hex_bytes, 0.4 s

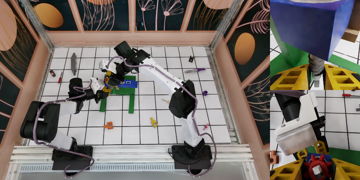R -131 749 486, -72 70 -7, -8 2 100, 32. L -138 840 482, 85 28 45, 47 0 -88, 15. Camera 967, 1 87 49, 100 -1 0

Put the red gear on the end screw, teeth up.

8868077BD7D98857AC7E5805800800800800800FFF
